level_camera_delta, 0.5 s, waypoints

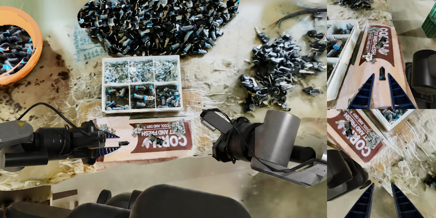R 160 846 95, -22 96 16, 59 0 81, 34. L -145 906 91, 81 58 9, 11 0 -99, 26. Camera 942, 0 98 21, 100 0 0

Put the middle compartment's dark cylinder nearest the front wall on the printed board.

R500500500500500500501 L493471498500500500501
